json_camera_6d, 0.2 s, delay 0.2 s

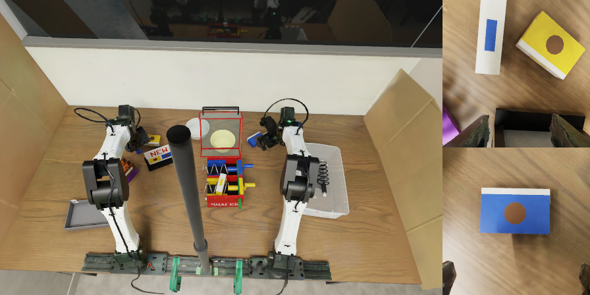R 209 -37 1131, -30 13 95, 82 -47 32, 92. L -354 -16 1070, -4 22 97, 83 -54 16, 45. Camera 1008, 2 -54 -84
{"right": {"position": [0.209, -0.037, 1.131], "rotation": [-0.484, -0.874, -0.032, 0.823, -0.467, 0.324], "gripper": 0.092}, "left": {"position": [-0.354, -0.016, 1.070], "rotation": [-0.562, -0.812, 0.158, 0.826, -0.541, 0.158], "gripper": 0.045}}

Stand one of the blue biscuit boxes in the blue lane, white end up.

{"right": {"position": [0.209, -0.037, 1.131], "rotation": [-0.484, -0.874, -0.033, 0.822, -0.468, 0.324], "gripper": 0.092}, "left": {"position": [-0.390, -0.015, 1.096], "rotation": [-0.378, -0.926, -0.007, 0.895, -0.367, 0.252], "gripper": 0.045}}
